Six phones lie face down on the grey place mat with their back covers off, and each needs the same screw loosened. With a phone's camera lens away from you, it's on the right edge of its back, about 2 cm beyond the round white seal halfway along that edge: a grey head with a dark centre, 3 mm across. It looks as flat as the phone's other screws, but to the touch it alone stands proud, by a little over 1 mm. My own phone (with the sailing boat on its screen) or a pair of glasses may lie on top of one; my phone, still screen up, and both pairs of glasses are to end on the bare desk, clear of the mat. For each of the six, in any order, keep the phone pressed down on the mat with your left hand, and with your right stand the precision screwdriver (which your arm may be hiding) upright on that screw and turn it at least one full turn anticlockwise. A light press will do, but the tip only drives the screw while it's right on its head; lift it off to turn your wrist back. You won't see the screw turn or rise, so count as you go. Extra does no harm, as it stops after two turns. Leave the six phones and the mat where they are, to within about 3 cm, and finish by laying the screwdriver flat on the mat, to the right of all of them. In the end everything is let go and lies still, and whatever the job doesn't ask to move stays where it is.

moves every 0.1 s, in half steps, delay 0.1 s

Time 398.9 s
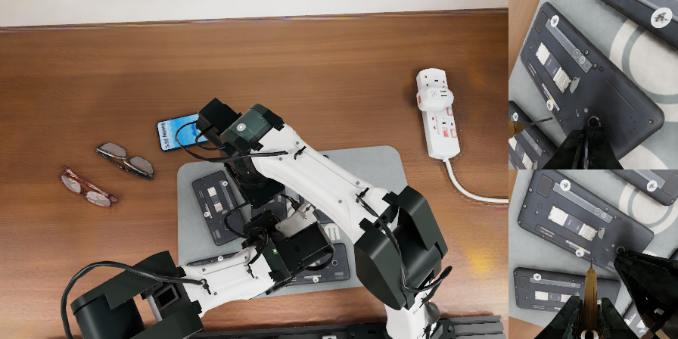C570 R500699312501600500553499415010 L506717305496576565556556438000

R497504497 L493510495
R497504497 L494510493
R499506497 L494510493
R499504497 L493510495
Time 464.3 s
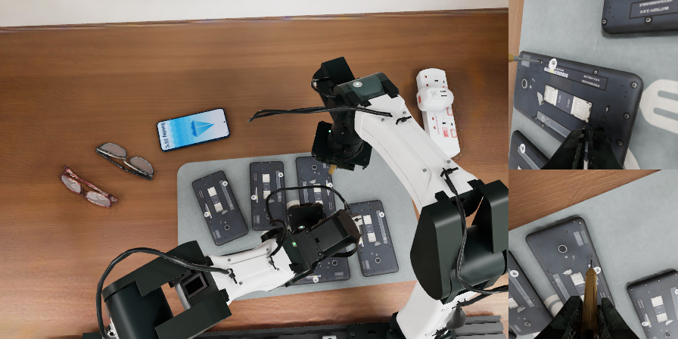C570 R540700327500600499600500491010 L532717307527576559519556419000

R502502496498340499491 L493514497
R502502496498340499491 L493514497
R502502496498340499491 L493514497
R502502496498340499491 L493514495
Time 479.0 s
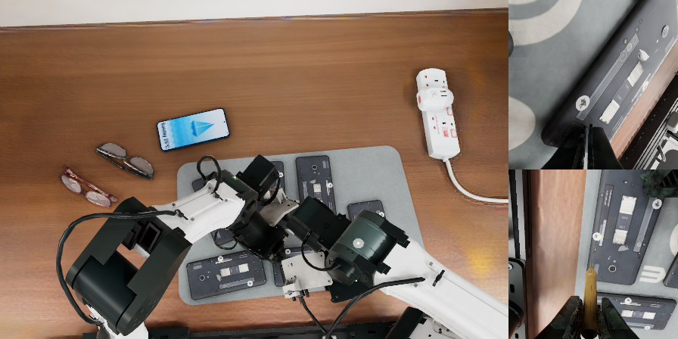C570 R536696274503600497498503600010 L514718281553574459558433453000

R497480516506678502491 L495512502
R497482516506680502491 L495512502
R497482516507678503491 L495512502
R495482515506678502491 L495510502
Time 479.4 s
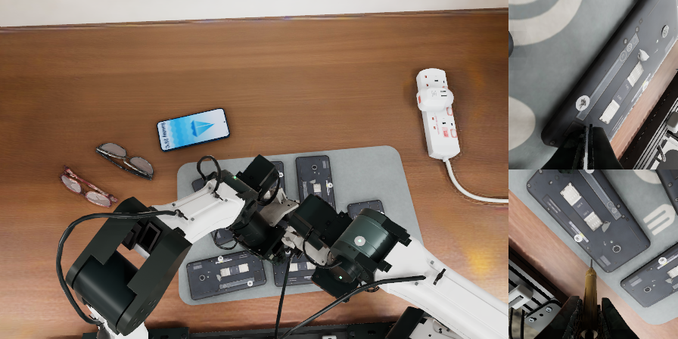C570 R537696274502600497574500568010 L514718281553574459558433453000

R498482514506680502491 L495510502
R496482514506680502491 L495512502
R495482515506680502491 L495512502
R495484515505680504491 L495510502
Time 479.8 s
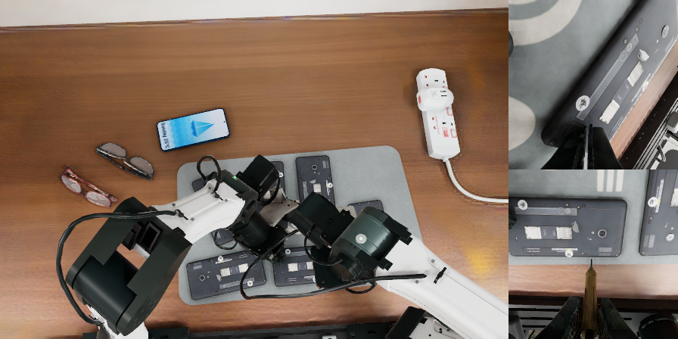C570 R537696274502600498599497489010 L514718281553574459558433453000

R494484515505660504491 L495510502
R494482513505642504491 L495512502
R493482512505596504491 L495512502
R493482512505560504491 L495510502
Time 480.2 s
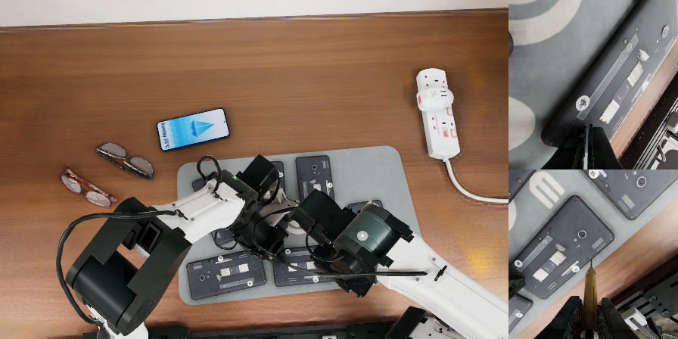C570 R537696274503600498569497428010 L514718281553574459558433453000

R493482512505532504491 L495510502
R493482512505518504491 L495510502
R493482512505510504491 L495510502
R493482512505508504491 L495510502
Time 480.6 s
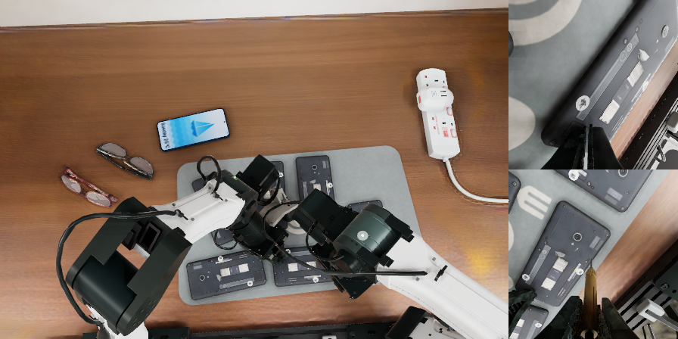C570 R537696274503600498561497420010 L514718281553574459558433453000

R492486509505504504491 L495512502
R493494506 L495512502
R493504497 L495512502
R492508492 L495510502
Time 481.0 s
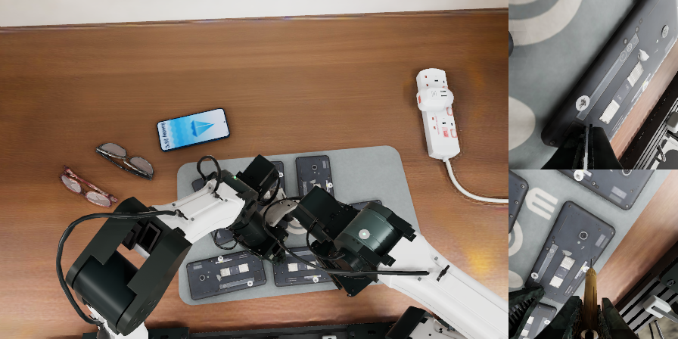C570 R536695276501600500558499419010 L514718281553574459558433453000

R491512490 L495510502
R491518485 L495512502
R496520483 L495512502
R503522484 L495512502
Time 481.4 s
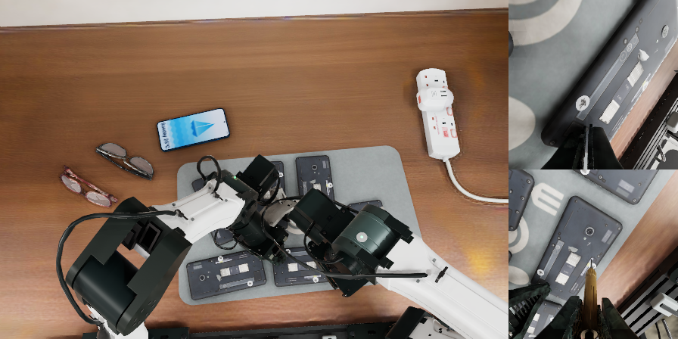C570 R534696276499600501557502418010 L514718281553574459558433453000

R505520485497498497491 L495510502
R506518487497496497491 L495510502
R506514487497496497491 L495512502
R506512487497494497491 L495510502
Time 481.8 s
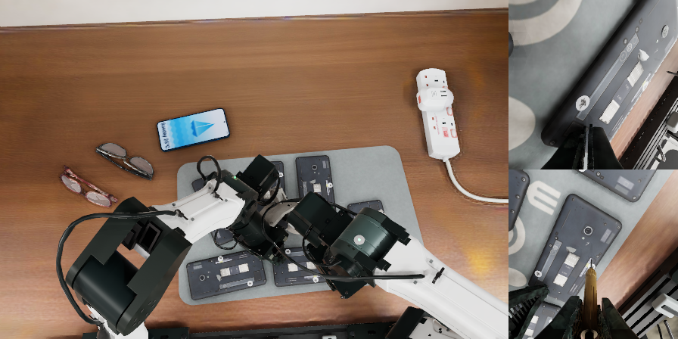C570 R534697275499600501556501417010 L514718281553574459558433453000

R505512489497494497491 L495510502
R505512489497494497491 L495512502
R504510491 L495510502
R502506494 L495510502
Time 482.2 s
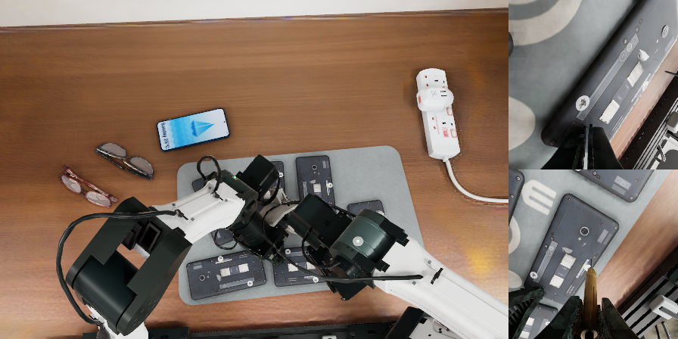C570 R534698274501600500557500418010 L514718281553574459558433453000

L495510502
L495510502
L495512502
R498502499 L495510502
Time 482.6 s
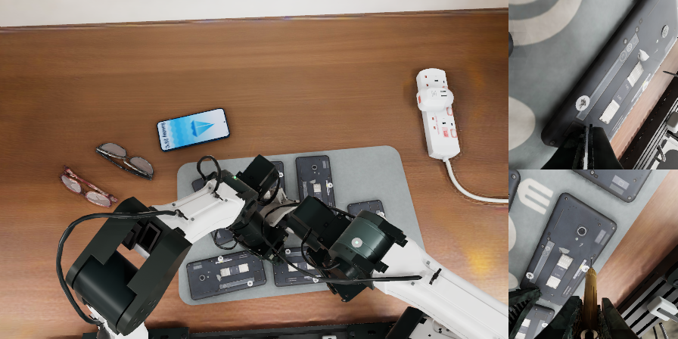C570 R534698274501600500558500419010 L514718281553574459558433453000

R497504497 L495510502
R499506497 L495512502
R499506497 L495510502
R500504500 L495512502
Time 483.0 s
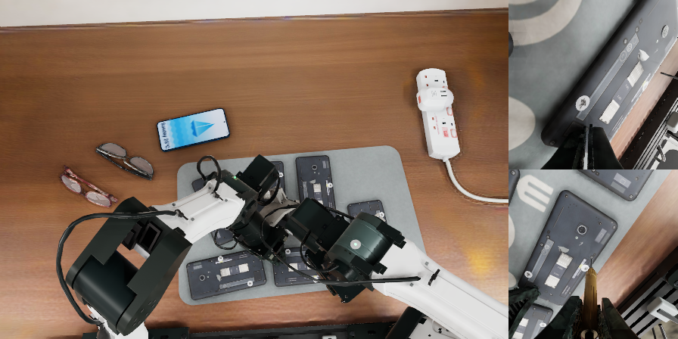C570 R534699273501600500559500419010 L514718281553574459558433453000

R500504500 L495512502
R500504500 L495510502
R500504500 L495510502
R500504500 L495510502
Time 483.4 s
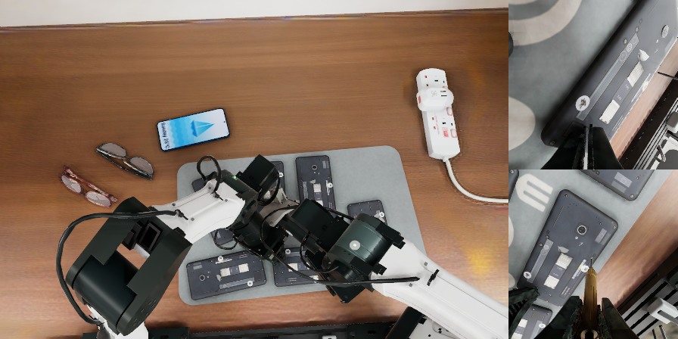C570 R534700273500600500559500419010 L514718281553574459558433453000

R500504500 L495512502
R503506499 L495512502
R503506499 L495510502
R503506499 L495510502
R503506499 L495510502
R503504499 L495512502
R503504499 L495510502
R503504499 L495510502
R503504499 L495510502
R503504499 L495512502
R503504499 L495512502
R503504499499480497491 L495510502
R503504499499460497491 L495510502
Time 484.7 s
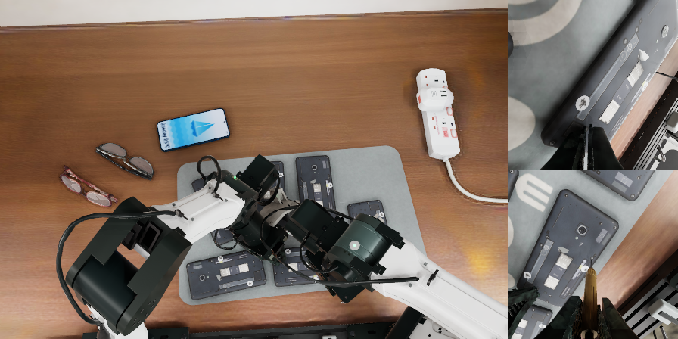C570 R534700273500600500560500420010 L514718281553574459558433453000

R503504499499418497491 L495510502
R503504499499386497491 L495510502
R503504499499364497491 L495512502
R503504499499354497491 L495510502
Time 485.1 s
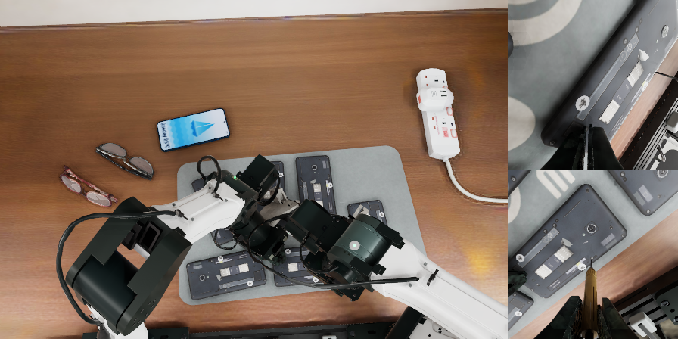C570 R534700273500600500589500454010 L514718281553574459558433453000

R503504499499348497491 L495510502
R503504499501344498491 L495512502
R503504499501344498491 L495512502
R503504499501342498491 L495510502
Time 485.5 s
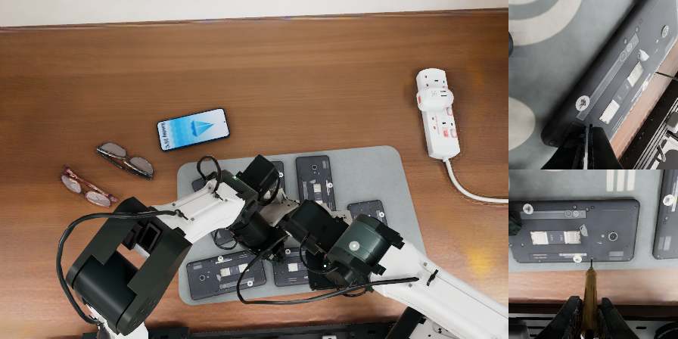C570 R534700274500600499597501525010 L514718281553574459558433453000

R503504499501342498491 L493510501
R503504499499342497491 L495512502
R503504499499342497491 L495510502
R503504499501342498491 L495512502
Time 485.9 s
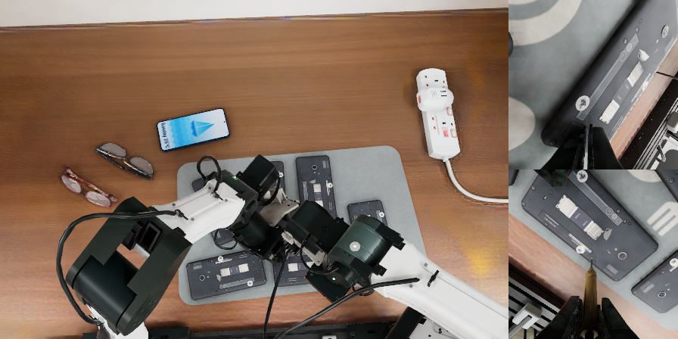C570 R534700274500600498553501584010 L514718281553574459558433453000

R503504499501342498491 L495510502
R503504499501342498491 L495510502
R503504499499342497491 L495510502
R503504499499342497491 L495510502
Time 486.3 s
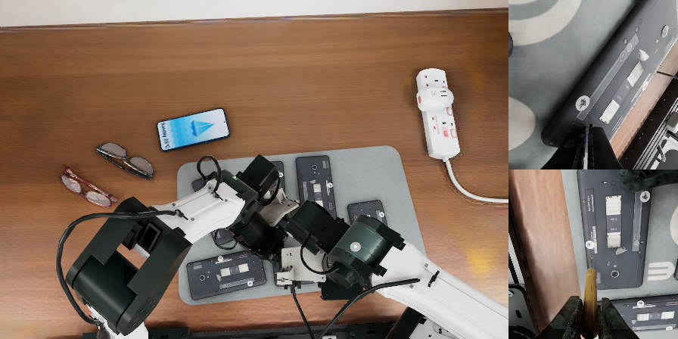C570 R534700274501600498481502598010 L514718281553574459558433453000

R502504501499342497491 L495510502
R502504501499342497491 L495510502
R502504501501386498491 L495510502
R502504501501430498491 L495512502
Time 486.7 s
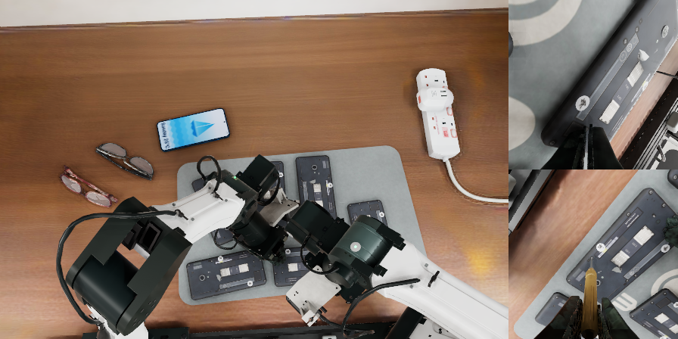C570 R534700274502600499420502561010 L514718281553574459558433453000

R502504501499466497491 L495512502
R502504501499482497491 L495510502
R502504501498490499491 L495510502
R502504501498494499491 L495512502
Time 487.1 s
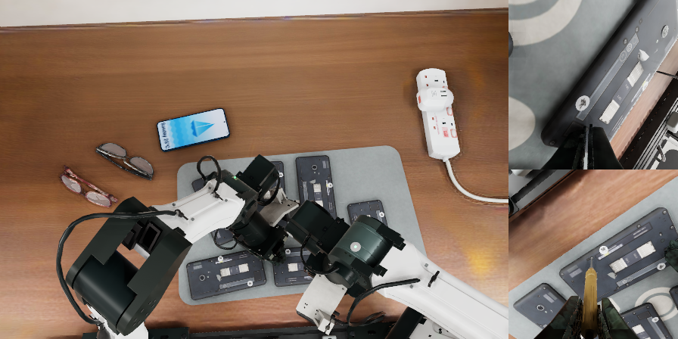C570 R534700274502600499413502549010 L514718281553574459558433453000

R502504501 L495512502
R502504501 L495510502
R502504501 L495510502
R502500501 L493504501
